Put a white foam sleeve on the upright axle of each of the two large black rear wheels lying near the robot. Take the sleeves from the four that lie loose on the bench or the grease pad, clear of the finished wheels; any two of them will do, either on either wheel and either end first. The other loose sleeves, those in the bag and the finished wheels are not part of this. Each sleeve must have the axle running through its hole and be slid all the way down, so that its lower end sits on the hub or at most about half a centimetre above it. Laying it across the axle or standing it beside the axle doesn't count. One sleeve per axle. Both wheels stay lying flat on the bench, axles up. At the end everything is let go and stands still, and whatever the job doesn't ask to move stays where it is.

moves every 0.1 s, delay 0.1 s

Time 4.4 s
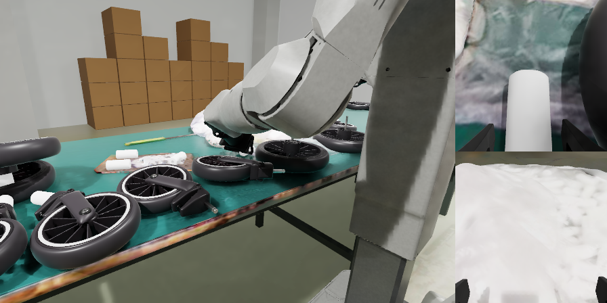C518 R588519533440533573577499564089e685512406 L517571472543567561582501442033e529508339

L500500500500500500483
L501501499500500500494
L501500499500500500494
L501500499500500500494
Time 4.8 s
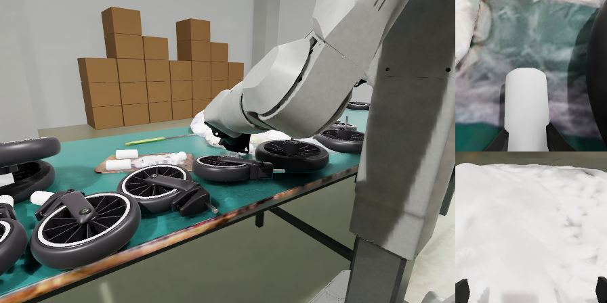C518 R588519533440533573577499564089e685512406 L517571472542567561582501443022e529508339

L500492500500500500504
L500485499
L504468497503503504500
L506455495505505509500
L511451490511509519500
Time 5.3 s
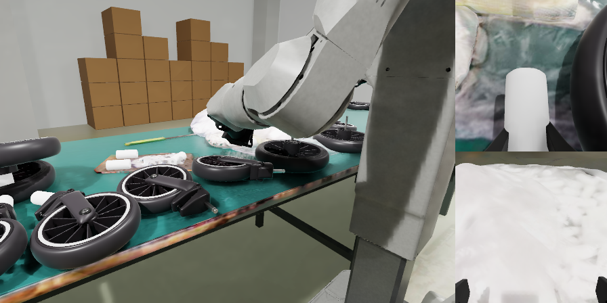C518 R588519533440533573577499564089e685512406 L520560473542567562579507440022e528506335

L516455488516512527500
L519472486511510520500
L518486486504506509500
L508496492501502503500
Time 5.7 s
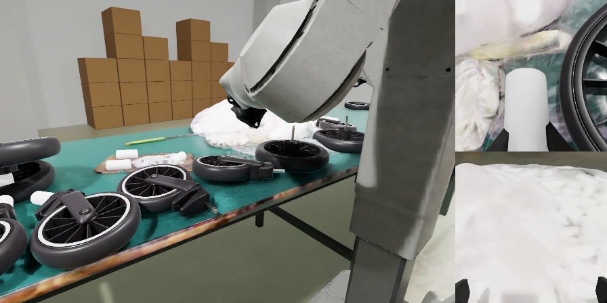C518 R588519533440533573577499564089e685512406 L526546469531566568566537434022e525501326

L502499497
hold
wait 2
L500499499e498499499
L502498500500502503500e497498500
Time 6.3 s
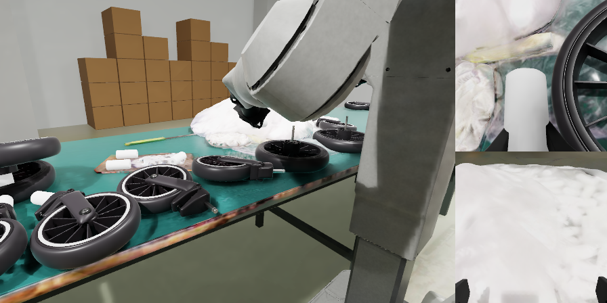C518 R588519533440533573577499564089e685512406 L526546469530566568565538434021e525500324

L505496503502505506500e494498502
L508495505503508509500e491497504
L509490507504511512500e487495506
L509488508505513514500e484494507
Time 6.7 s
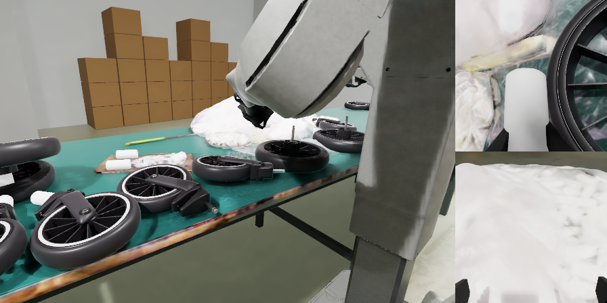C518 R588519533440533573577499564089e685512406 L530545470529569567553546429021e522499325

L511486508505515516500e482493508
L512487507506516518500e480491508
L514485506507518520500e479489508
L514485504507519521500e478488508
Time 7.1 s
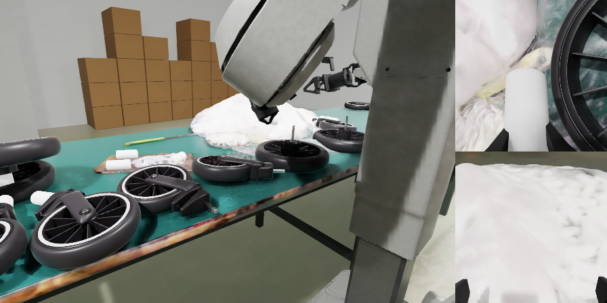C518 R588519533440533573577499564089e685512406 L536541472527571565522561424021e515496328

L513484502507520522500e477487508
L513484501507521523500e476485508
L512485499507522523500e476483508
L511485496507522523500e476482507
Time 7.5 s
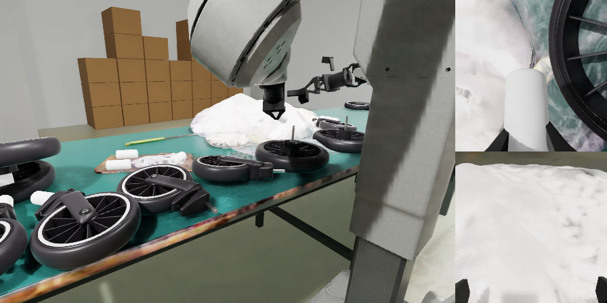C518 R588519533440533573577499564089e685512406 L544537471524573564478568430021e507491330

L508486494507522524500e477481505
L508487492507522524500e478480504
L507487490506522524500e478479504
L504487489506521523500e479479503
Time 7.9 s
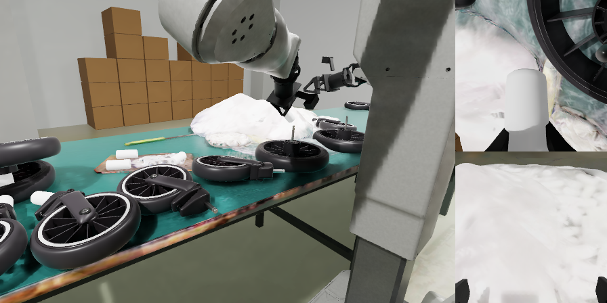C518 R588519533440533573577499564089e685512406 L549534467519575563436558450021e499483332

L501487489506519523500e481478502
L499488488505518522500e482479501
L500489486504518521500e484479500
L497488488504516520500e486480499
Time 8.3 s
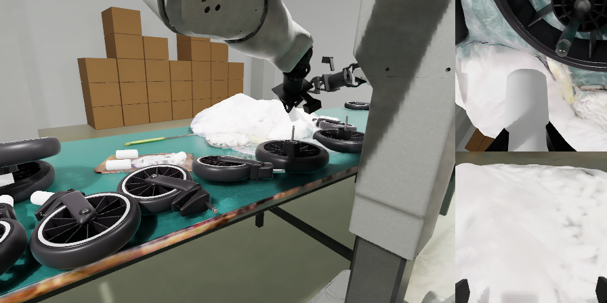C518 R588519533440533573577499564089e685512406 L551530461512576564410535475021e492476332

L496489489504514518500e487481499
L497489489504513516500e489482498
L496490490503511515500e490484498
L495490491503509513500e492486498
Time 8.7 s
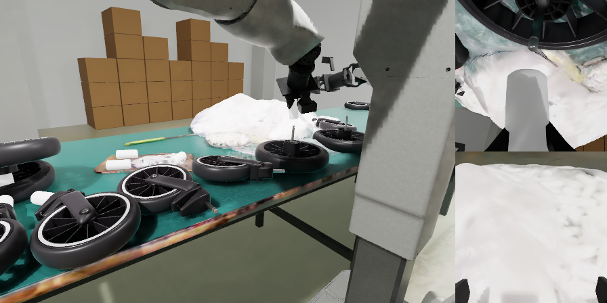C518 R588519533440533573577499564089e685512406 L551527456506575565401514494021e488469331

L496491494502508511500e493488499
L496493495502506509500e495490499
L497494497501504507500e496493499
L498496498501502504500e498496499
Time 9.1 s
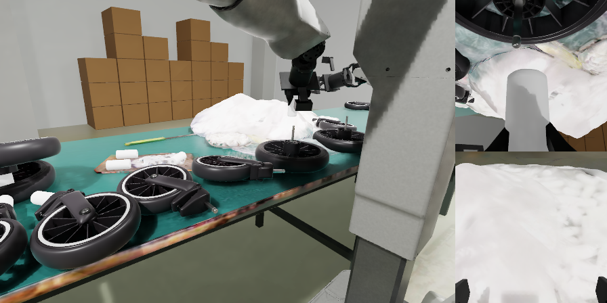C518 R588519533440533573577499564089e685512406 L550525454503574567400501503021e486465331

L498498500e499498499
hold
hold
hold
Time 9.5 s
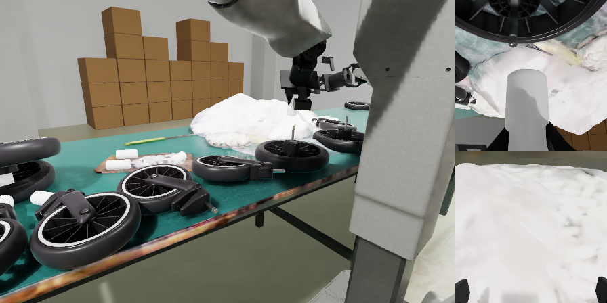C518 R588519533440533573577499564089e685512406 L550524453502574567400499504021e486465331

hold
L501501502
L504502503
L507506504
L510509506
L509514506
L509516505
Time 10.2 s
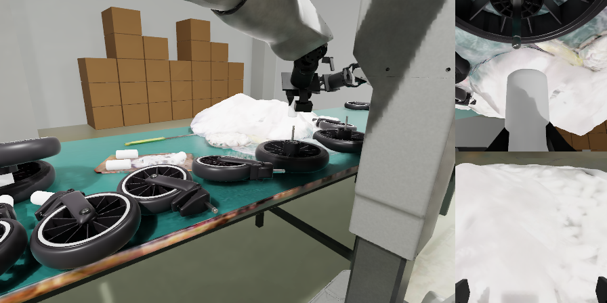C518 R588519533440533573577499564089e685512406 L552527455502574567400499504021e486468333

L507514503
L506510502
L504505502
L503502501
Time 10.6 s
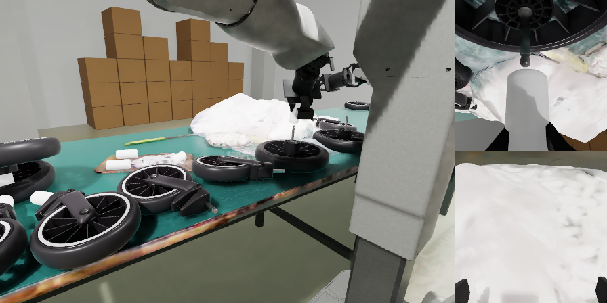C518 R588519533440533573577499564089e685512406 L553531456502574567400499504021e487470334

L503501501
L503501500
L502501500
L502501500
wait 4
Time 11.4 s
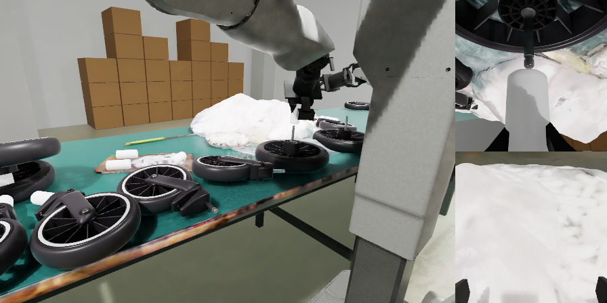C518 R588519533440533573577499564089e685512406 L554531456502574567400499504021e488471334

hold
L500502500
L500503500
L500506500
L500508500
L501511500
L502514499
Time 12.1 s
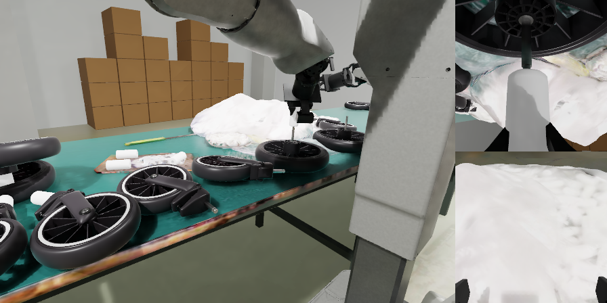C518 R588519533440533573577499564089e685512406 L553534456501574567400499504021e488472335

L502518499
L501520499
L501520500
L500519500
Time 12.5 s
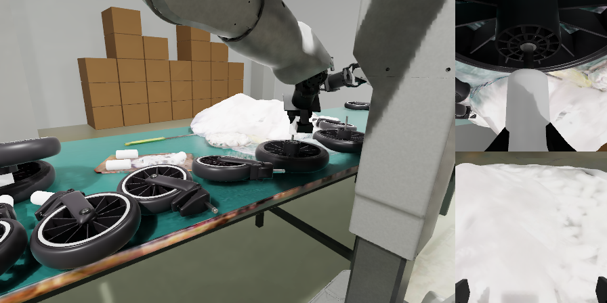C518 R588519533440533573577499564089e685512406 L553542456501574567400499504021e489474335

L501516500
L501511500
L501506500
hold
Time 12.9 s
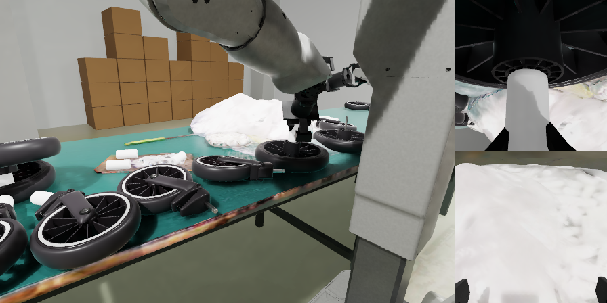C518 R588519533440533573577499564089e685512406 L554546456501574567400499504022e490475336

hold
hold
R505499503 L501500500500500500531
R509499506 L501500500500500500531
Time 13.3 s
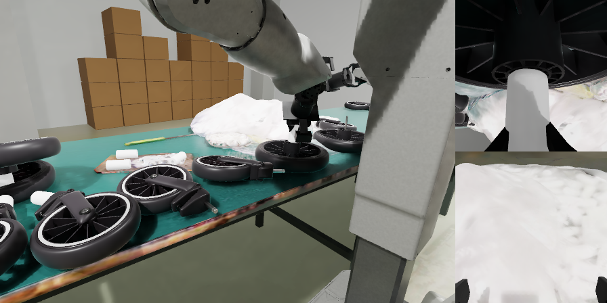C518 R588519533439532573577499564089e685512407 L554546456501574567400499504031e490476336

R521497515500501500500 L500492500500500500521
R530496521500502500500 L499483500
R538496526500505499500 L496462499
R539496526500505500500 L491445498500499500500
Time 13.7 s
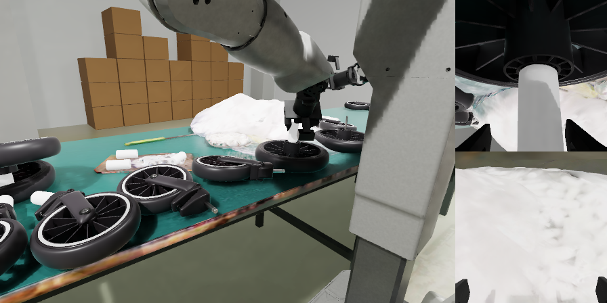C518 R600517542443532575579499561089e687512409 L556542455503575566400501505051e489473334

R539496526499505500500 L472440496499487489500
R539496527500506500500 L460450492496477480500
R522499515500504499500 L467471490496482486500
R522499515499503500500 L464487487495481484500
